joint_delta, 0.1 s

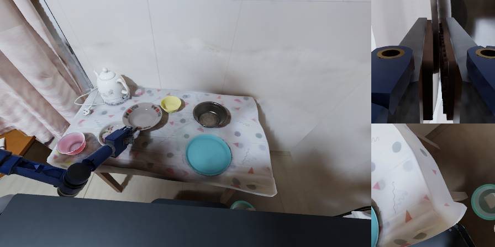R joints 98 -54 -152 -62 -145 -91, 251 -501 395, 56 6 -83, -49 -78 -39, 75. L joints 59 41 -114 38 67 -32, 464 283 56, 87 -15 -48, -47 8 -88, 3. Torso joints 30. Base. Head 4 51. Camera 21 6 671, 62 4 -78, 7 -100 0

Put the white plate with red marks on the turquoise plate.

L493486479491504507497 B500500500 E500500
